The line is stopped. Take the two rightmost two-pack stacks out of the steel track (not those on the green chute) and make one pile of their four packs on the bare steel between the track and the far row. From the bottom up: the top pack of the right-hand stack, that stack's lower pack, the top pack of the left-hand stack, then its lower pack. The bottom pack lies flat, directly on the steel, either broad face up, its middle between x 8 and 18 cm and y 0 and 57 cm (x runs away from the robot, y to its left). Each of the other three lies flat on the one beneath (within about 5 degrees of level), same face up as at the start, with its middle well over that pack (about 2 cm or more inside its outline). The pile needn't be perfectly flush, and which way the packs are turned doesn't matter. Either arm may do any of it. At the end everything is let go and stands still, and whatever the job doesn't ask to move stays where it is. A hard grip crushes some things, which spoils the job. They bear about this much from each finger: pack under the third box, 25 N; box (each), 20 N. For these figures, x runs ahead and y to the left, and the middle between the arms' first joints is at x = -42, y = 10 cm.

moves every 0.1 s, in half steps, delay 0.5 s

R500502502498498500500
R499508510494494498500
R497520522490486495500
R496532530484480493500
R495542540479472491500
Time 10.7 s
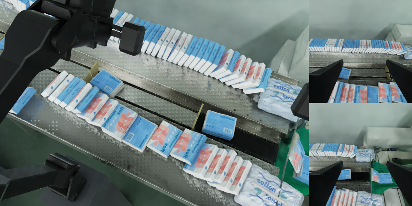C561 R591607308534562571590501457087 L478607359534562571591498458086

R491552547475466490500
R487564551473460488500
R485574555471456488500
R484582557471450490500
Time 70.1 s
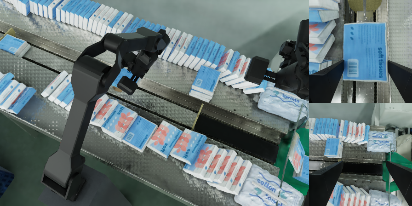C561 R582639340518588543592500462086 L480686376460591511543508590077

hold
hold
hold
hold
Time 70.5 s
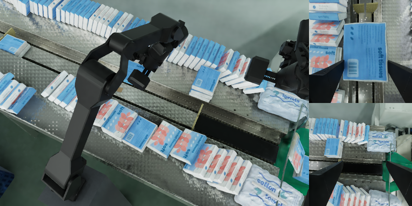C561 R582639340518588543592500462086 L487676373460591511543508590077

hold
L504500500
L512502501498508498500
L522504505498518498500
L534506506496528496500
L547508507496536494500
L557508506496544494500
L564508504498550496500
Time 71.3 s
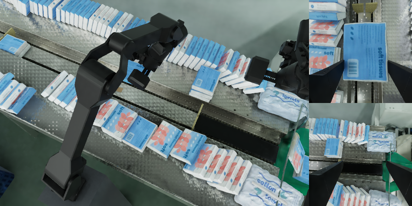C561 R582639340518588543592500462086 L488676373460591511546509589077

L570506504498554496500
L576506501498558496500
L580506499498560496500
L584506497500562498500
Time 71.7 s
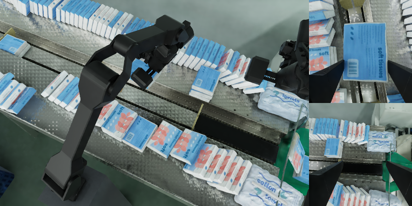C561 R582639340518588543592500462086 L496677374466593517564510576077

L584504495500564500500
L584502493502564500500
L579500489504562500500
L575500487506558502500
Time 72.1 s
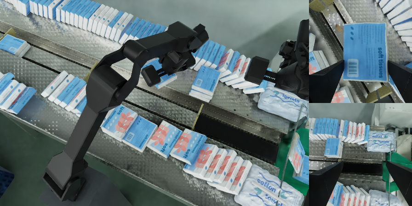C561 R582639340518588543592500462086 L511679373478594526589508545077

L571500486506554502500
L563498486506548502500
L555496487506540500500
L543498489506532502500
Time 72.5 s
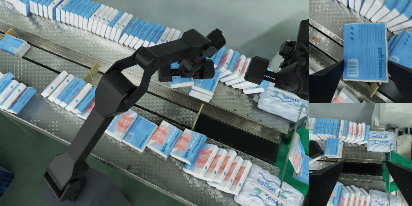C561 R582639340518588543592500462086 L529680371494594534600507497077

L532500492504524502500
L520498495502514500500
L508500498
hold
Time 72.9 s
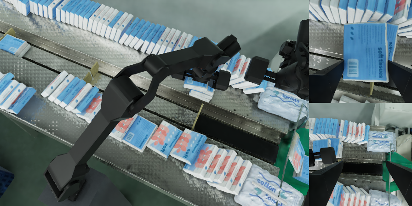C561 R582639340518588543592500462086 L541680367505593537593508466077

hold
hold
hold
hold
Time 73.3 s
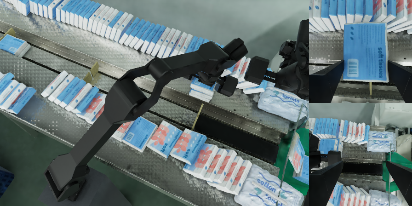C561 R582639340518588543592500462086 L545680366509592538590509457077

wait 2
L502500502
L502502506
L504504508
L503504510
L504504508
L504504508
L502504508
L502504506
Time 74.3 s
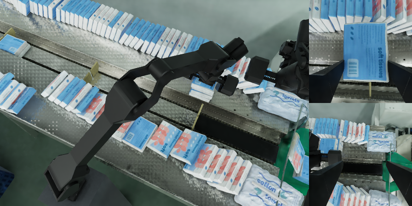C561 R582639340518588543592500462086 L545680367509592538590509458077

L504504508
L504504508
L504506506
L502506506
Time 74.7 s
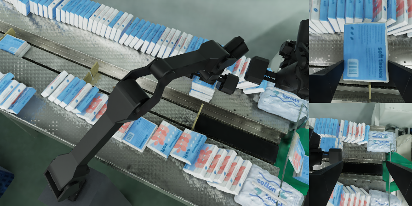C561 R582639340518588543592500462086 L546681369509592538590509458077

L502506506
L502508506
L502508506
L502508506
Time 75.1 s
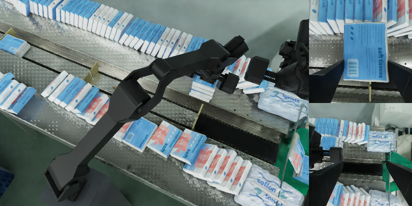C561 R582639340518588543592500462086 L547682370509592538590509458077

L502508502
L500508502
L498510502
L500510500
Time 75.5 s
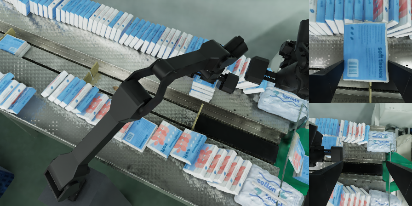C561 R582639340518588543592500462086 L547683371509592538590509458077

L500512500
L500512500
L500510500
L500510500
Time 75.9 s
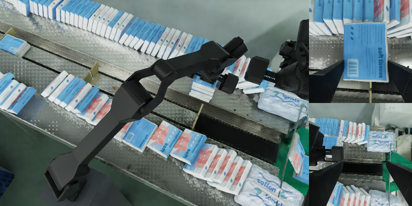C561 R582639340518588543592500462086 L547684372509592538590509458077

L500514498
L500500500
L500500500
hold
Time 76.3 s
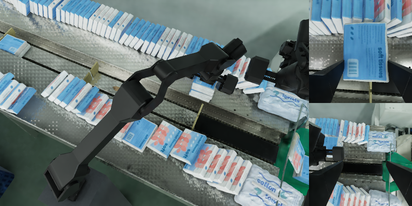C561 R582639340518588543592500462086 L547686372509592538590508458077

L500504498
hold
L500500500500500496514
L500498500498502494509
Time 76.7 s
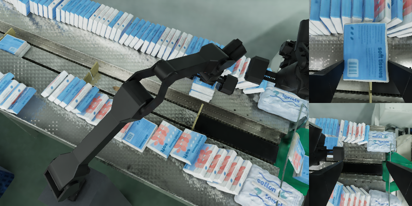C561 R582639340518588543592500462086 L547686372509592538590509458077

L500500498496502494506
L500500498496502494500
hold
hold
hold
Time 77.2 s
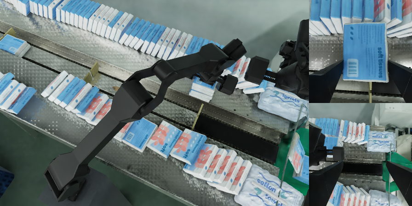C561 R582639340518588543592500462086 L548686372511592538590507458087

hold
hold
hold
hold
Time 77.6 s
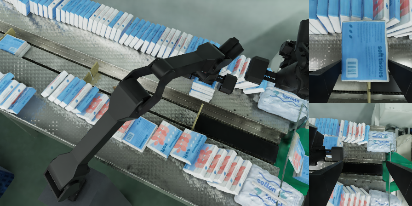C561 R582639340518588543592500462086 L548686371514592536590503457086

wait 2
L500478500
L502456500
L494424494
L485408487
L470402472
L458404465
L470446476
L492484493
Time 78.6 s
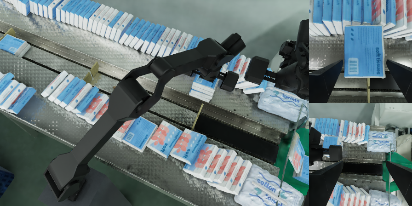C561 R582639340518588543592500462086 L547678371514593535590503457086

hold
hold
hold
hold
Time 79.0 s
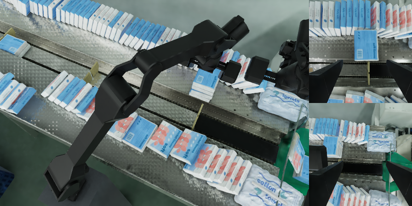C561 R582639340518588543592500462086 L541660366514592536590503457086

hold
hold
hold
hold
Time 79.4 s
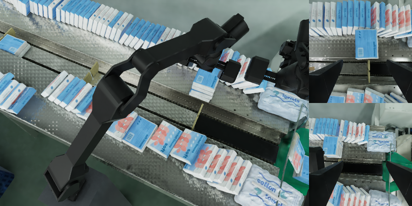C561 R582639340518588543592500462086 L541661366514592536590503457086

hold
hold
hold
hold
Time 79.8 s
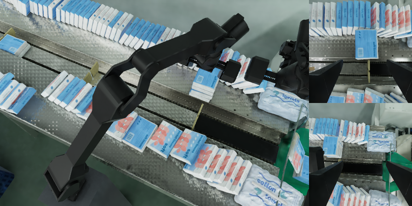C561 R582639340518588543592500462086 L542661366514592536590503457086

hold
hold
hold
hold
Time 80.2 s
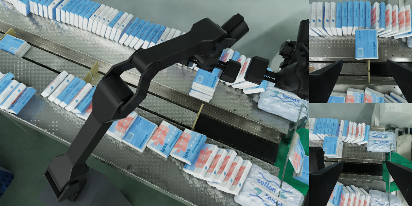C561 R582639340518588543592500462086 L542661366514592536590503457086

done
